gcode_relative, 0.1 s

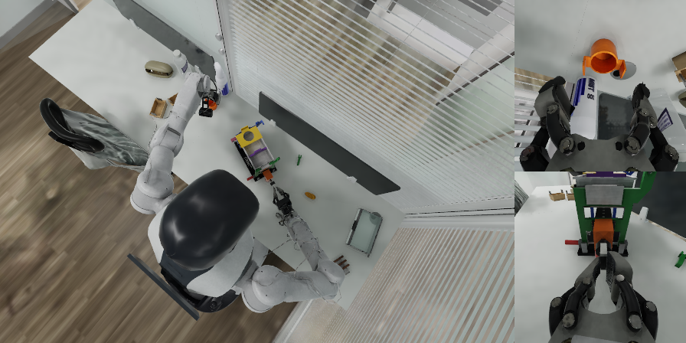R 346 -60 79, 39 92 -3, 92 -39 2, 8. L 508 537 102, 18 10 -98, -51 86 -1, 91. Camera 139 -96 1312, 17 13 -98, 63 -77 1

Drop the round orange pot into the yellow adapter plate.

T1 G91 G1 X0.1 Y1.2 Z0.0 A0.0 B0.0 C0.0 S0.0
T2 G91 G1 X0.0 Y0.0 Z0.0 A0.0 B0.0 C0.0 S91.9
